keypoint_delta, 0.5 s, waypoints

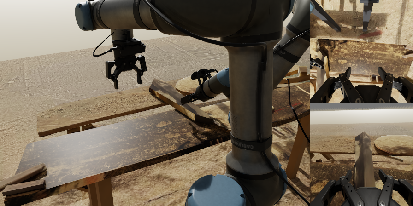R 163 594 1128, -38 65 66, 86 0 50, 88. L -98 414 898, 7 99 -12, -87 0 -49, 88. Camera 654, 0 47 88, 100 0 0

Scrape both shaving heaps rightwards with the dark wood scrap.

R471545547 L500500500
